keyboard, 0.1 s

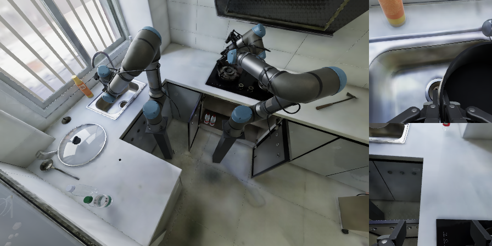R 243 651 963, -58 74 33, 41 -8 91, 87. L -654 857 864, -37 87 34, 56 -9 82, 7. Camera 977, -2 85 52, 100 3 0

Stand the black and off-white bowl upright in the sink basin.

L> a1 f1 s9 q2 x7
